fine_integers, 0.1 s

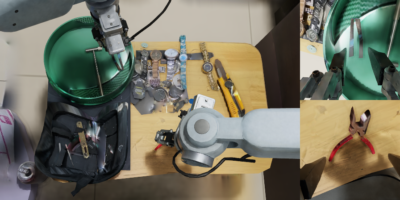R 231 -155 55, 0 0 -100, -32 -95 0, 89. L 507 17 69, -11 -12 -99, -31 95 -8, 31. Camera 153 1 914, 24 -10 -97, -1 -100 9
23053,-15531,5498,30990,-5052,33,8945,50690,1713,6854,4691,-29725,1464,3122

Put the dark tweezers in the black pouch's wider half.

23067,-15544,5495,30997,-5042,39,9000,50621,1532,5725,4776,-29727,1597,3806
